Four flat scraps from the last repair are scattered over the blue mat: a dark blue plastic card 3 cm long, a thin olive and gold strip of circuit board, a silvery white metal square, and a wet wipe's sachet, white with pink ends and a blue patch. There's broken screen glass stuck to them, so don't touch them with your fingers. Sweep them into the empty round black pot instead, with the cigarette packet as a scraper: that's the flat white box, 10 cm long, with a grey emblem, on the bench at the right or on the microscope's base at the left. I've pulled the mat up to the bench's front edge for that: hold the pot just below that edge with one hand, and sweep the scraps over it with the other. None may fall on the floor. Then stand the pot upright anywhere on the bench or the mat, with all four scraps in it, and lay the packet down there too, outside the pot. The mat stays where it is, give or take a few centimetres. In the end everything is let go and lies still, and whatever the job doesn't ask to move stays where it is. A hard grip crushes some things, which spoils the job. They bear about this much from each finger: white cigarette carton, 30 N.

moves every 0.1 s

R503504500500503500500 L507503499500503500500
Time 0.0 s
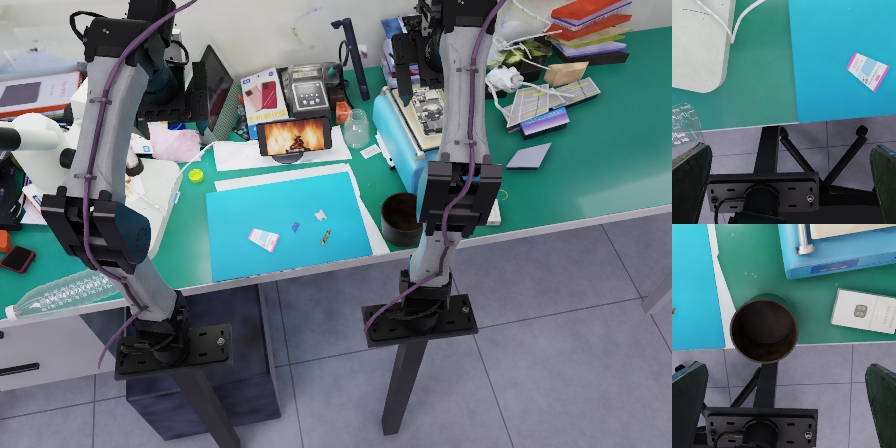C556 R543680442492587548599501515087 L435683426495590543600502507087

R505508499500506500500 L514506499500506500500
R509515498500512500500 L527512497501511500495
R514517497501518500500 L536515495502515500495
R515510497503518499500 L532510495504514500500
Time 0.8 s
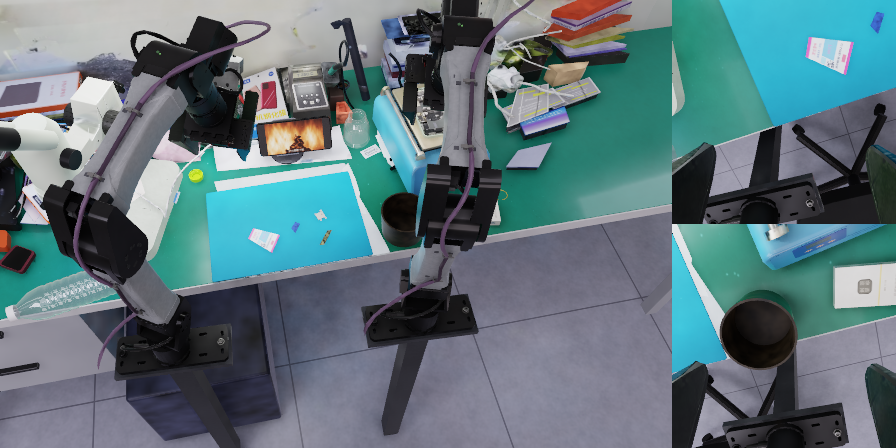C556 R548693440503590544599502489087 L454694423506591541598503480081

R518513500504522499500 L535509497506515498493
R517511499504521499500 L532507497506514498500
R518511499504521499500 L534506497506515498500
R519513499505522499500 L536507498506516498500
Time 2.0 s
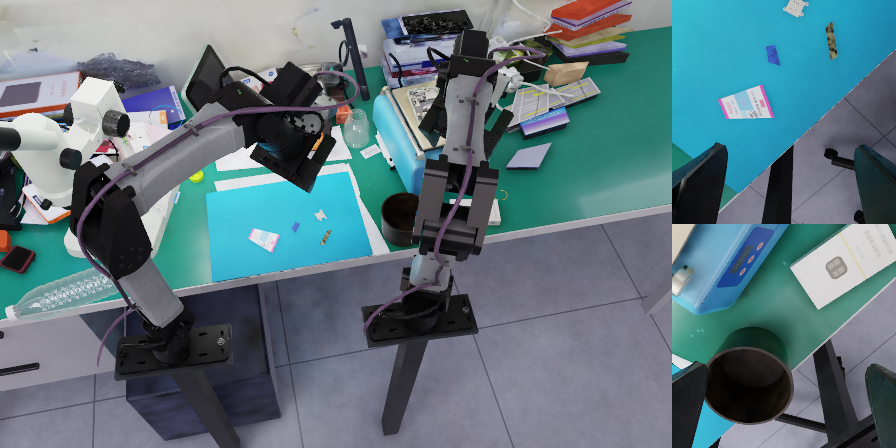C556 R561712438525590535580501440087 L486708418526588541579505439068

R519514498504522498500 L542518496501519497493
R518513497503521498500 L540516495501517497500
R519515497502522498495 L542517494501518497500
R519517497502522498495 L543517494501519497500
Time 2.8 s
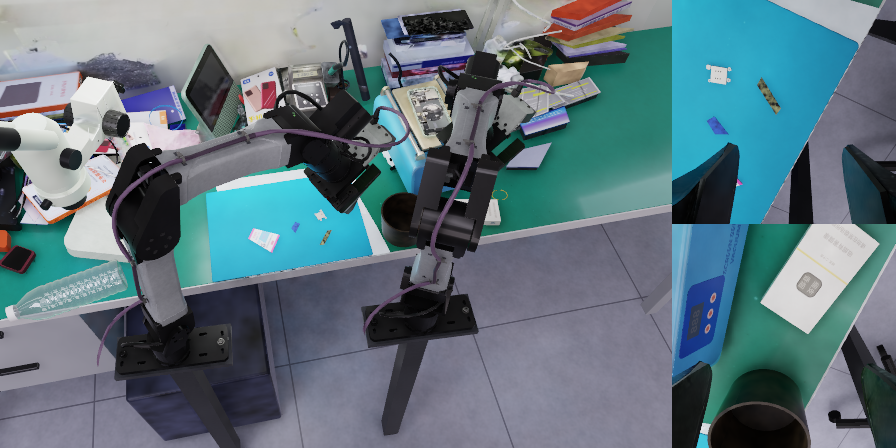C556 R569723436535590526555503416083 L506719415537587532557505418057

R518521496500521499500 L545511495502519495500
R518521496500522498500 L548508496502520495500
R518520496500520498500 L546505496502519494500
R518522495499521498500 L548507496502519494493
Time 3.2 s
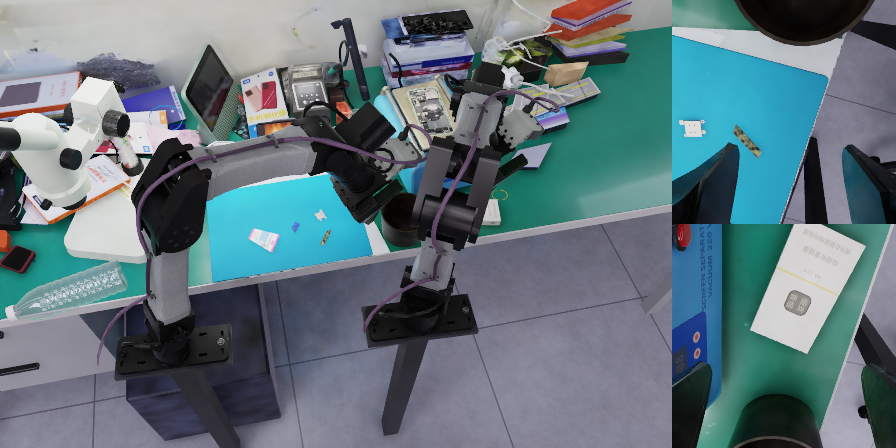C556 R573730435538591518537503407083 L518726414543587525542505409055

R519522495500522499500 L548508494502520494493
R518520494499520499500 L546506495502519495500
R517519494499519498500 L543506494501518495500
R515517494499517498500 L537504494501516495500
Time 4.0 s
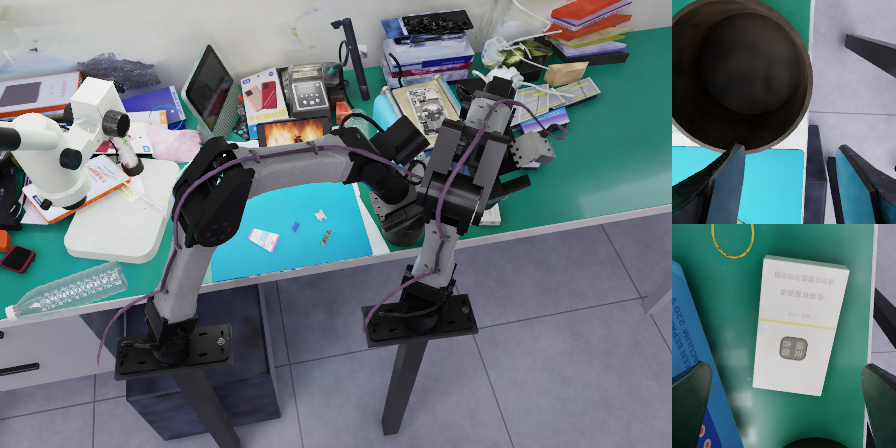C556 R580739435541591508510504401083 L534733412550585515519506402050

R508508492498508498500 L521499495500509496495
R508508491497508499500 L520499494500508496495
R508509491497508499500 L520499494499508497500
R507509491497508499500 L520500494499508497500
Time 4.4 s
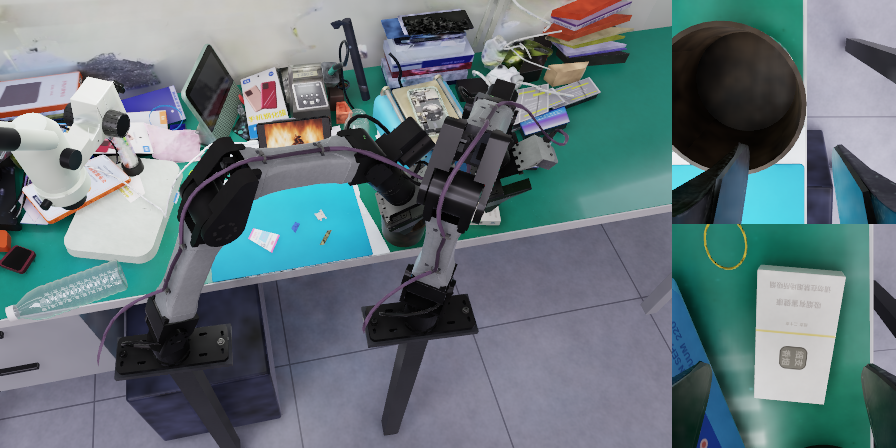C556 R581740435541591506506504400083 L537734412551585514515506401046

R506509492497507498500 L519501494499508497500
R505507492497506498500 L514501493499507498500
R505506491496505498500 L512500493499506498500
R504505491496504499500 L511498494499505497500
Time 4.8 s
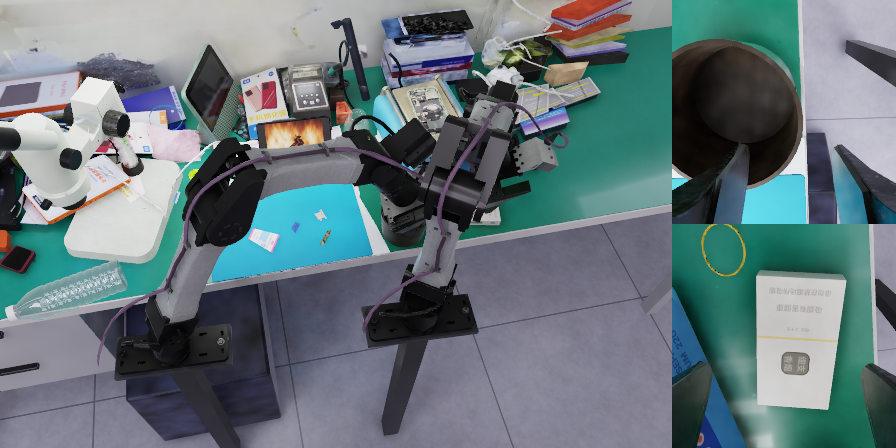C556 R581741435541591505502505400083 L539735412552585512512507401046

R504504491496504499500 L511497494499505497500
R504504491496503499500 L510497494499505497500
R504504492497503499500 L510497495499504497500
R503503492497503499500 L509498496499503498500
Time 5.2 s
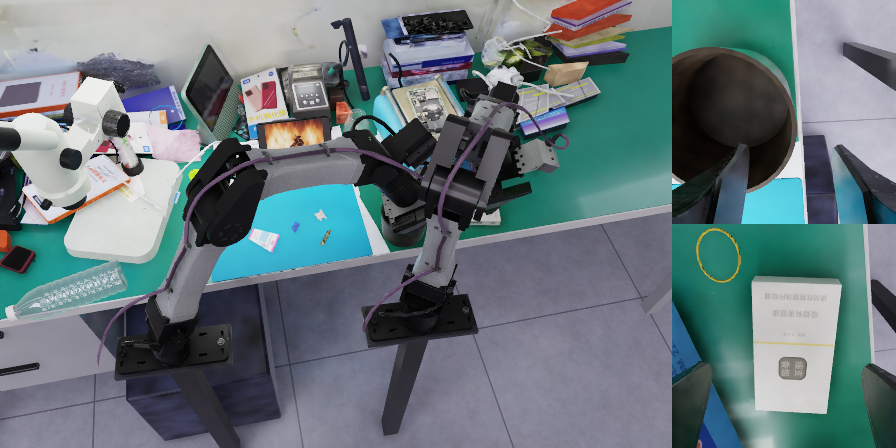C556 R582742434542591504501504400083 L540734411553584510510506401046

R501502493497502499500 L507499497
R500502495 L504500499
R500502497
R499501497
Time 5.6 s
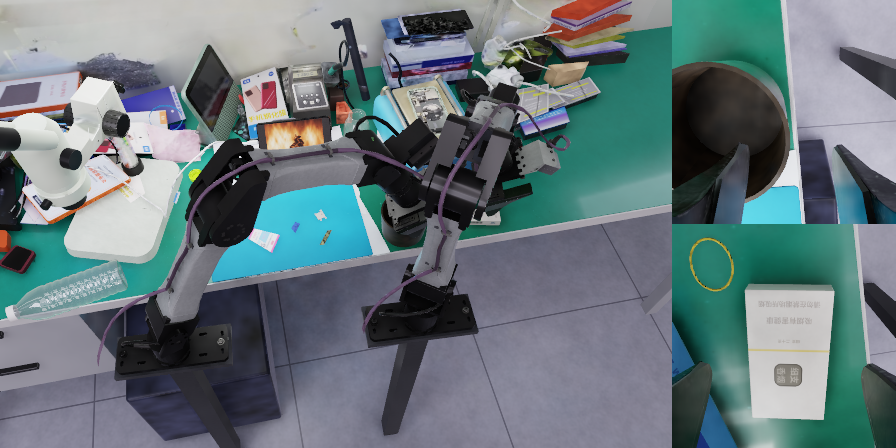C556 R583742434543590502499503400083 L542734410554584509509505400046

R498501498
R498500499
R498500499
hold
hold
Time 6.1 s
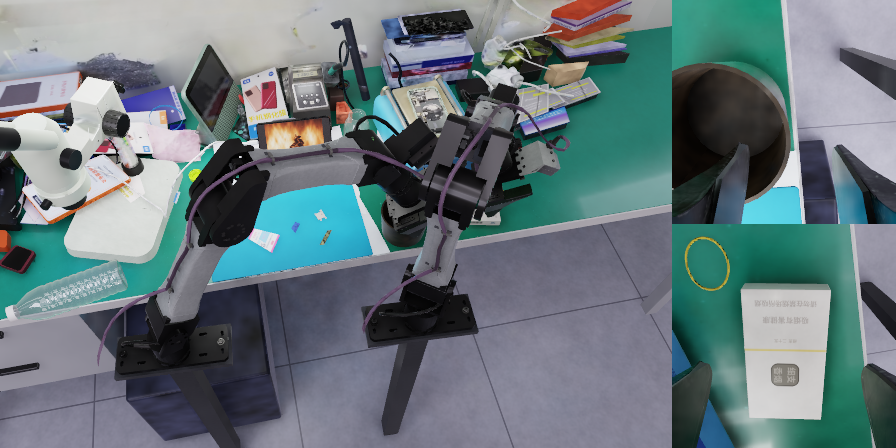C556 R583742433543590502499502400083 L542734410554584509508505400046

hold
hold
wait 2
R500508500 L499509501500500500495
R500516500 L500517501500500500495
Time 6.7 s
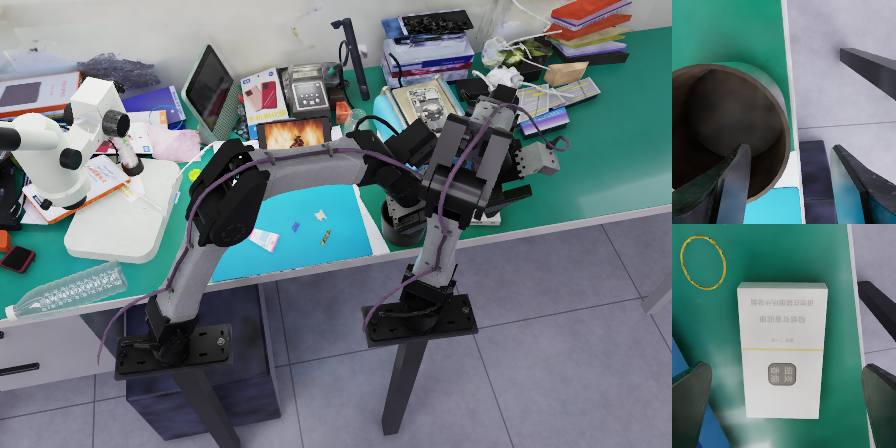C556 R583743433543590501499502400083 L542734410554583509508505401044

R500526501 L501529502500500500491
R501529505 L499537501499500501493
R503522509504500498500 L498535500
R504513512506500498500 L498525501
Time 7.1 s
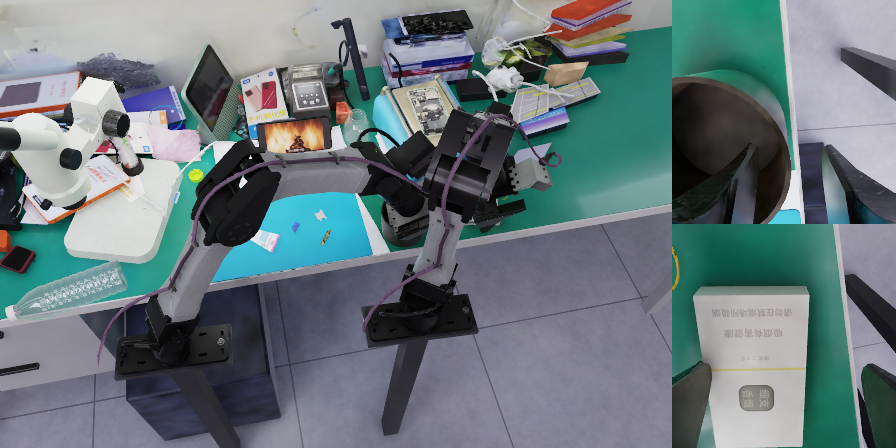C556 R581752429540591496499496400083 L543742411554584509508505400035

R505507513506500497500 L499516501
R505505512505500498500 L499510501
R504503510504500498500 L497509500
R503501508504500499500 L495509499
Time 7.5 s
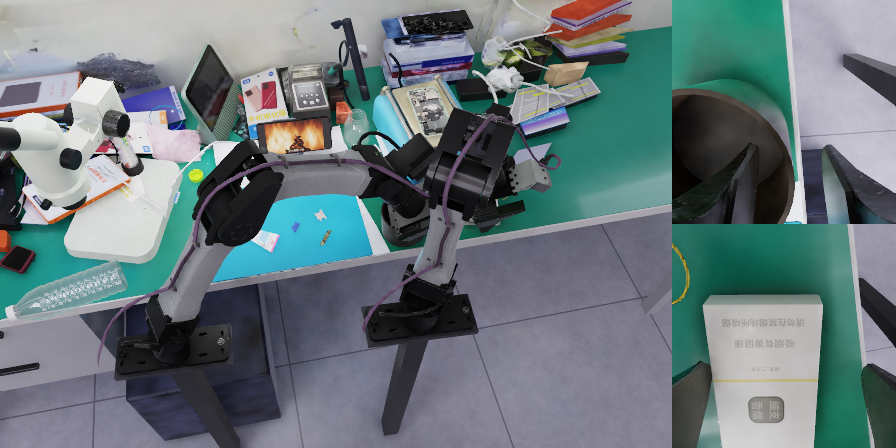C556 R582754431541591498499499400083 L544743411555583510509506401035

R502500507504500499500 L494510499
R502500507503500499481 L494510498499500502487
R502500507503500499481 L494510498499500502487
R502500506503500499488 L495508498499500502492
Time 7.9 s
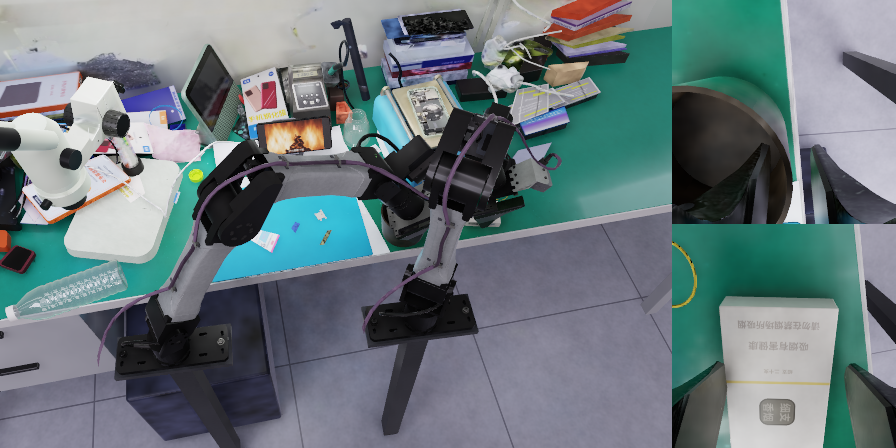C556 R582754432542591500498500400064 L543745411554583509508505401022

R501500504 L497505499
R500500502 L499502500
hold
R499500500500500500479 L499501500500500500478
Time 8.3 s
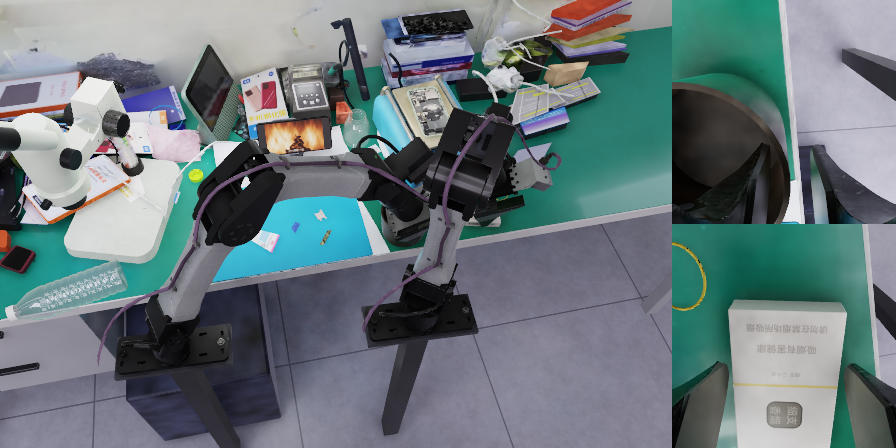C556 R582754432543590501498502400064 L543746411554584509508505400022

R499500500500500500479 L499501500500500500478
R499500500500500500487 L499500499500500500491
R499500500500500500493 L499501499499500500495
R499500500500500500493 L499501499499500500495
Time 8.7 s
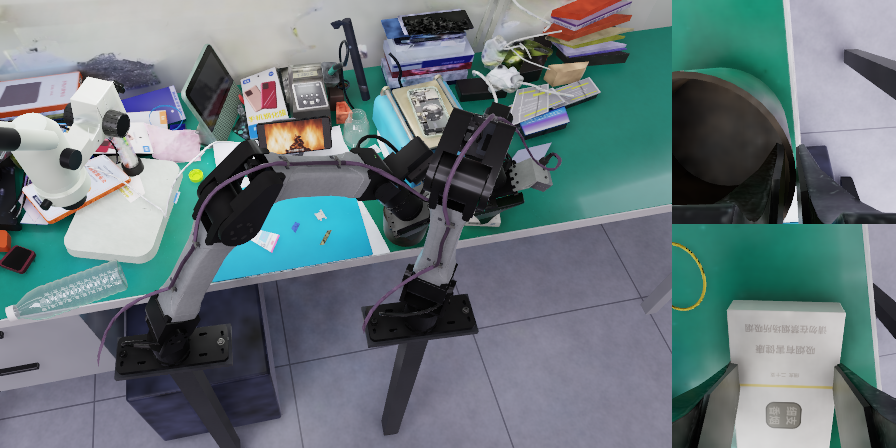C556 R582754432543590501498502400050 L543746411554584509509506401006

R499500500500500500493 L499501499499500500495
R499494500 L499496498
R499489500 L499492498
R499481500 L499485498
R500472501 L499479498
R501472501 L499479498
R502475504 L499480498
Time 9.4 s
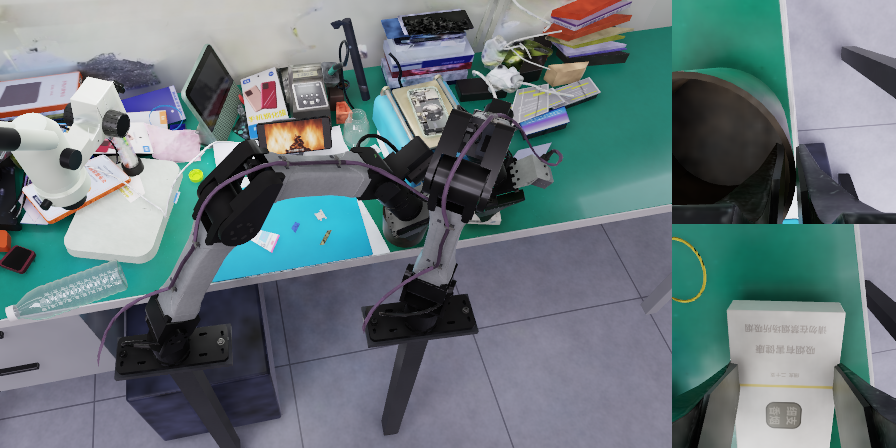C556 R582751432542591500498501400050 L542745411553584508508505400006

R501482503 L501480500
R501486502 L501480501
R502486503 L501480501
R502486504 L501480502
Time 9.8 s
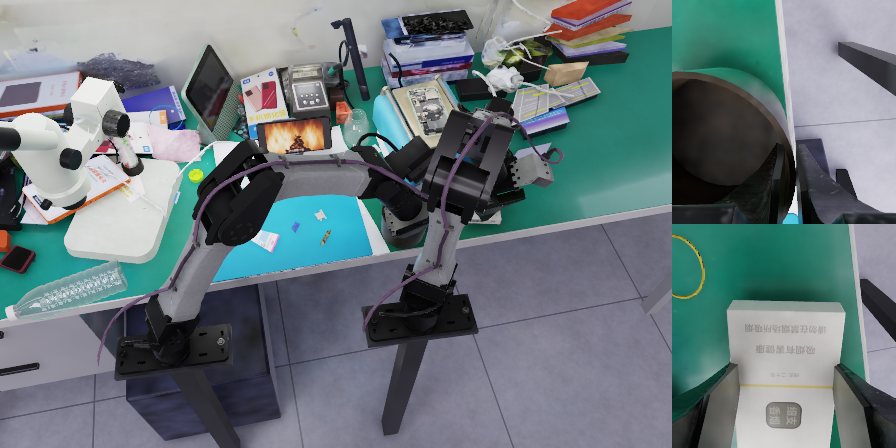C556 R582750432542591499498500400050 L541745410552585507508503400006

R502487504 L503481503
R502491503 L505482504503500497495
R501496501 L506485504503500496495
L504488504503500497495
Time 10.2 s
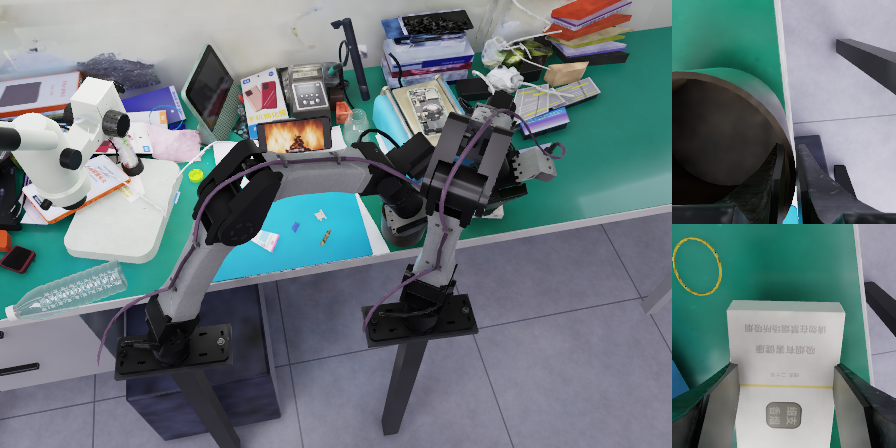C556 R582747433543590501498502400050 L542743410552585507508503400006

L503489504503499497495
L504489503503500497495
L503490503502499497495
L503491503502499497495
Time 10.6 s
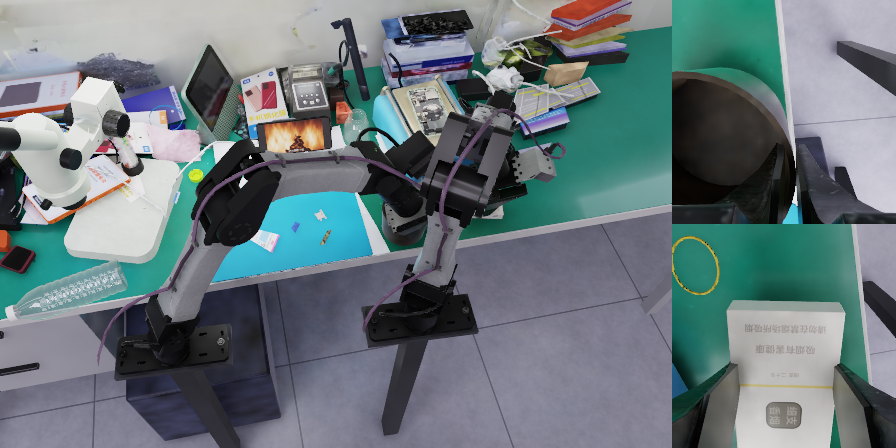C556 R582747433543590501498502400050 L542742410552585507508503400006

L503494503
L502498503
L502501503
L501502502
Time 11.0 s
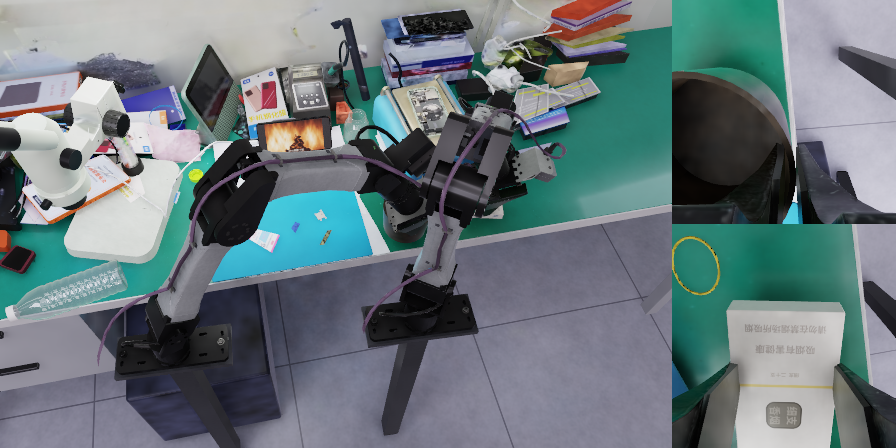C556 R582747433543590501498502400050 L542740410554584508508504400006

L501502501
L500502501
L499503501
L498503500
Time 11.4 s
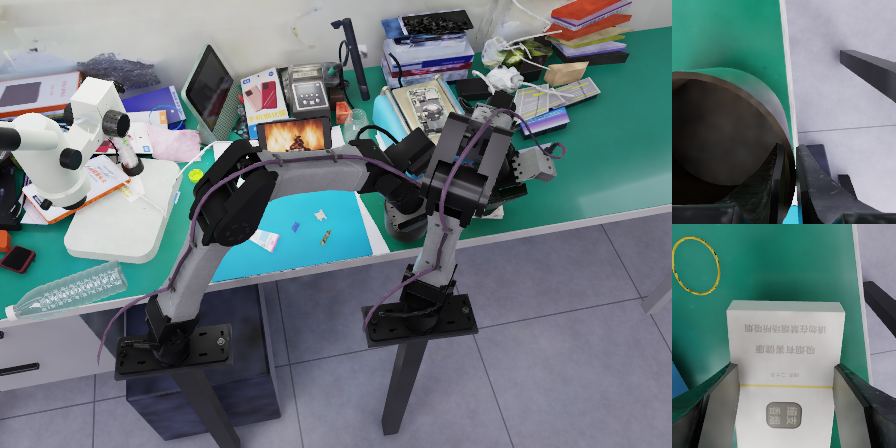C556 R582747433543590501498502400050 L543740411555583509508505400006

L499503500
L499503500
L498503500
R491500500500496500490 L491503494500498501495
R483500499500493500490 L483503489500496501495
R471500496500488500490 L471503482499493501495
R462500492500485500490 L466499477500491500495
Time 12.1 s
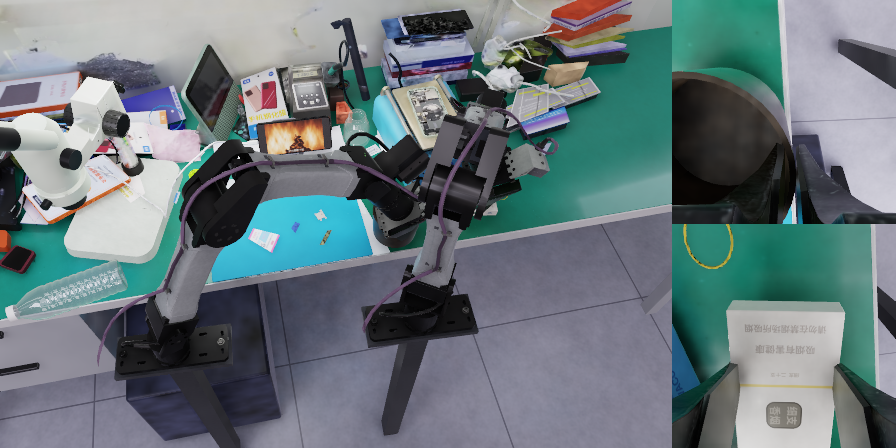C556 R579746434543590504503503400050 L537742409552585510512504401006

R457501488499484500504 L466496475501489499495
R470503490499489500500 L480495482501492498495
R471504488498489501490 L481497483501492498495
R468506485497488501490 L477501483501490498495
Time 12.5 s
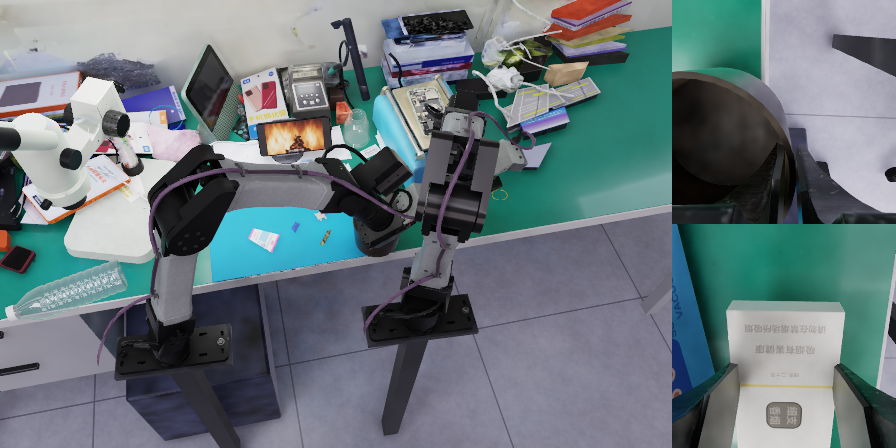C556 R568744434543590512518505402050 L528740402553584515521505402006

R460505484497485501490 L465505477500489500495
R468505485497488500504 L474503481500491500495
R470505484496490500500 L476501483500491499495
R469506482496489500490 L474502482500490499495
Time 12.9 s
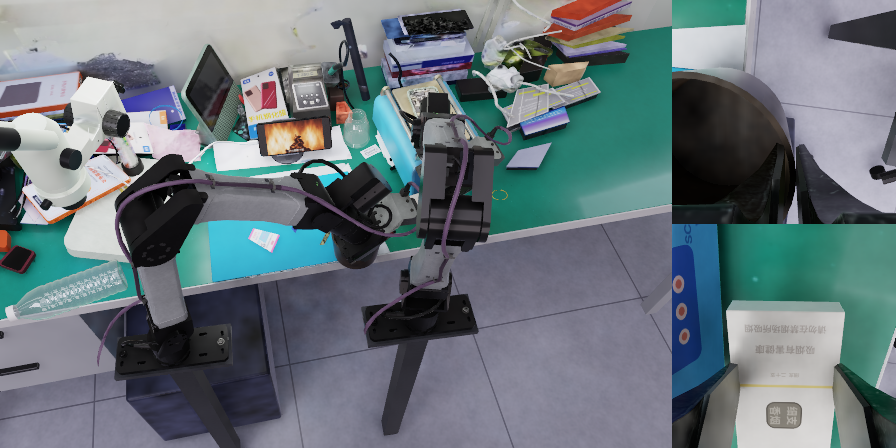C556 R557744434540589520534506406050 L519740396552583520530504405006

R462506481496487500490 L464505477500489501495
R473505481496491500490 L472504482500491501495
R474505482497492499504 L473504482500490501495
R472506481496492499500 L469506481499489502495
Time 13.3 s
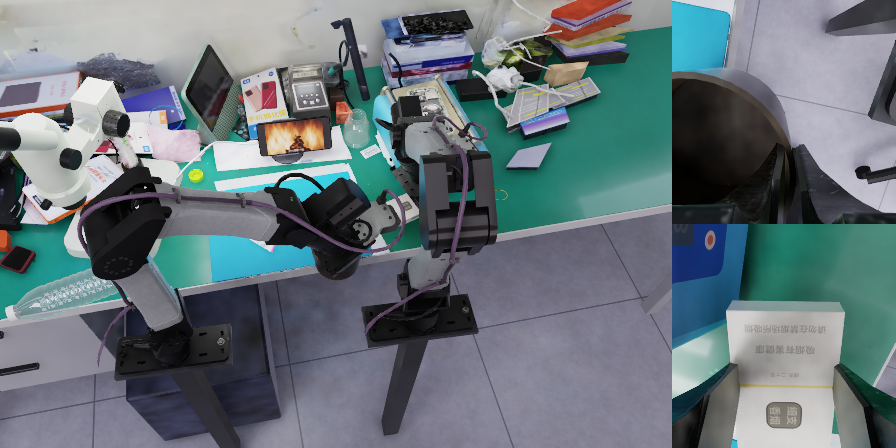C556 R545743432536590526549505413050 L509739389551582525539504408006

R465506480497489499490 L460509476499488503495
R476506482497493499490 L468508482499490503495
R479505482497493498490 L466509482499490504495
R476505483497492498490 L461512480498489506495
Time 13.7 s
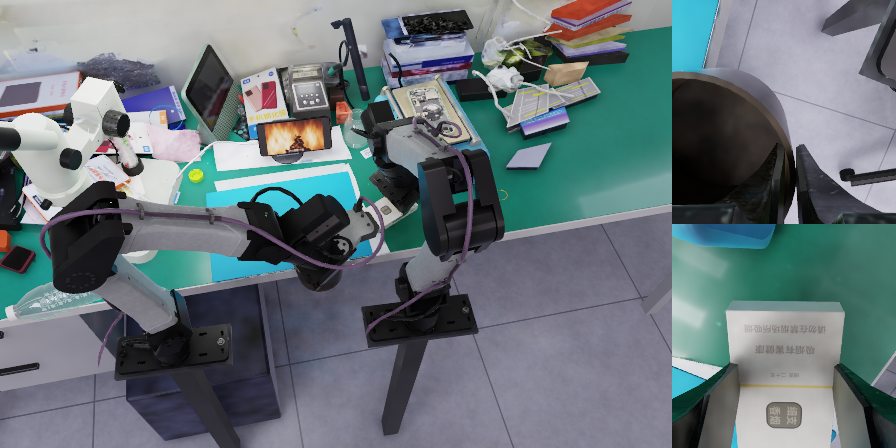C556 R533743431531590530561505421050 L501737383552580530548502412006

R469505482497488497504 L453514475498488507495
R479504485498492497500 L460513481498490507495
R479504491498492497490 L462519484499490508495
R474504496498491497490 L461527485499490508495
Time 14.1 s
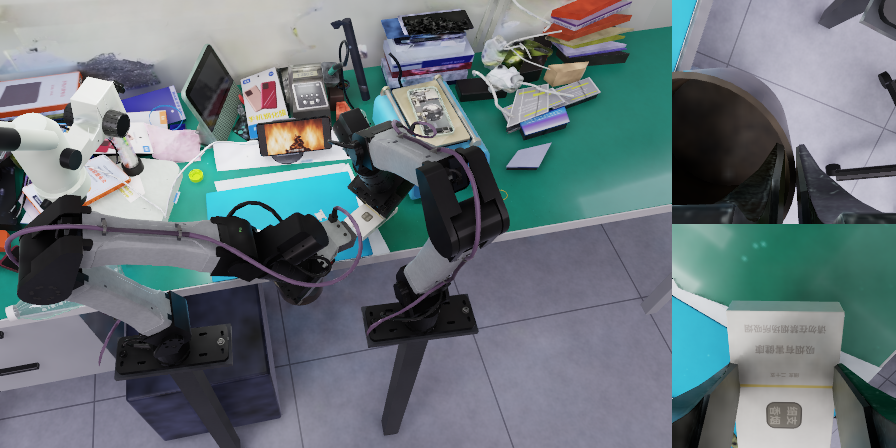C556 R524743428527590534571505429050 L494737378550580533554500416006

R469504499499489497490 L459531484499491509495
R465504505499487497490 L465538488499493508495
R466504511500487497490 L474542494500495507495
R466505515501487498504 L480545497500496507495
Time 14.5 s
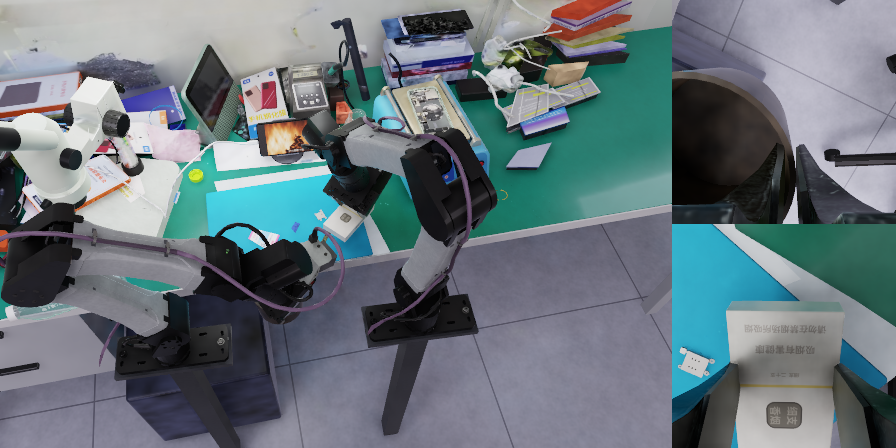C556 R511744429522591536582503443050 L484748372545583534559501419006

R464505516502485498500 L489545500501498505495
R462505517502483498490 L497545502501499503495
R462505517502483498490 L499544502
R461505518501482499490 L499540505
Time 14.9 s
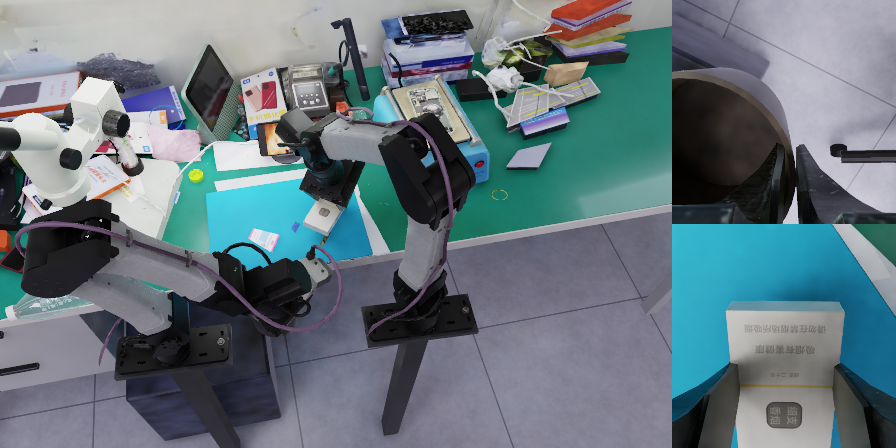C556 R500745433517590539589502455050 L482760372542585534560503420006

R461505517501481499490 L500536508
R461506516501482499490 L501532509
R458507514500481499490 L497523516
R456508514500480499490 L495515522
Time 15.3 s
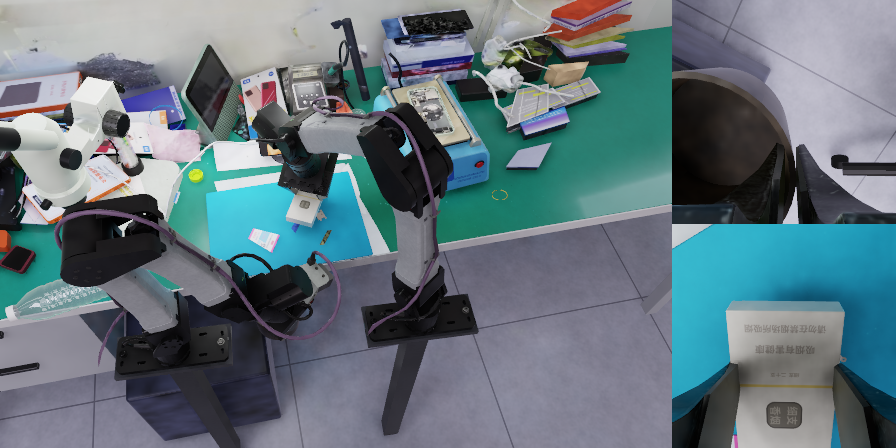C556 R487745440511589544596502473050 L482769376542583536562502422006

R458508513499481500490 L493510523
R457508513499480500490 L491511516501504503495
R457508513499480500490 L490511510500506505495
R457509512499480500490 L490510506500505505495
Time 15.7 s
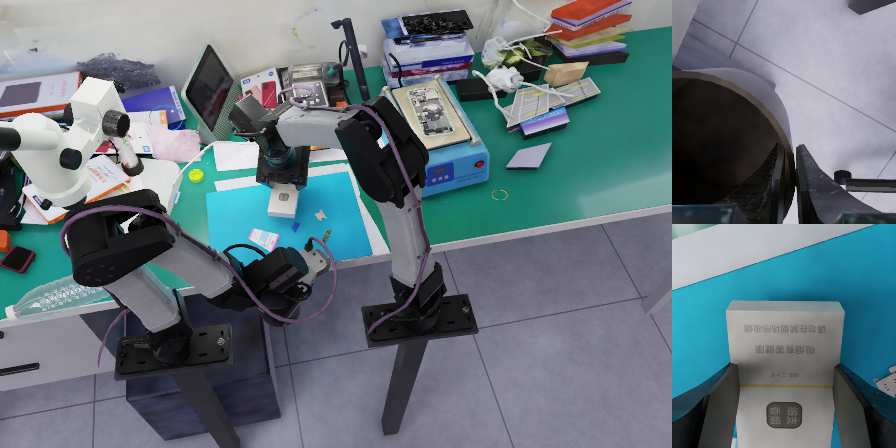C556 R474745445503589546600501491050 L482769383544582538563502422006

R460511510499481500490 L490510503499505505495
R464511507499483500504 L492510500499504505495
R469512506499485500490 L492510498499504505495
R474511504499487500493 L493510498499503504495
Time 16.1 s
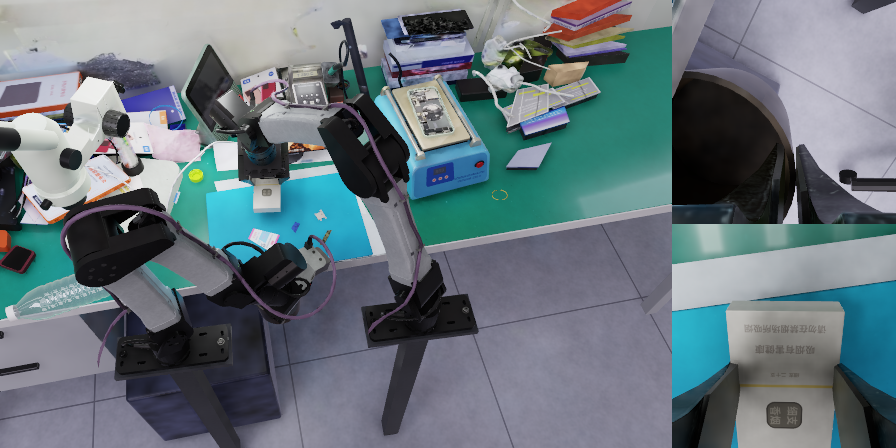C556 R464746449496589546600501507050 L482769384544582537562503421006

R480515502499490500493 L493510497499503504495
R485518499499492500493 L493510497499502504495
R487519498498494500490 L492509497499502504495
R489516497498496501490 L492507497499501504495
